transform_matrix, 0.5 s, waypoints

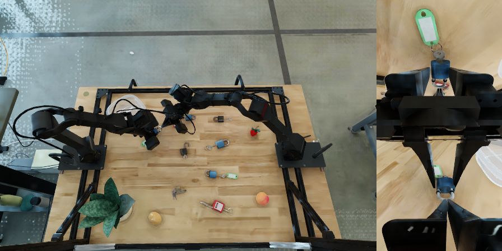R 145 129 51, -39 72 -57, 88 47 0, 0. L 118 178 35, 24 -43 -87, 88 47 1, 30. Camera -312 10 1037, 42 0 -91, -1 -100 -1
right matrix: -0.268 0.881 -0.390 0.145 0.506 0.473 0.721 0.129 0.820 -0.004 -0.572 0.051; gripper: 0.000
left matrix: -0.408 0.880 0.241 0.118 0.767 0.474 -0.433 0.178 -0.495 0.008 -0.869 0.035; gripper: 0.030

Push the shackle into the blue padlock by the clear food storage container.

right matrix: -0.271 0.879 -0.393 0.139 0.502 0.477 0.721 0.141 0.821 -0.001 -0.571 0.045
left matrix: -0.400 0.883 0.245 0.118 0.765 0.469 -0.442 0.176 -0.505 0.011 -0.863 0.036; gripper: 0.019
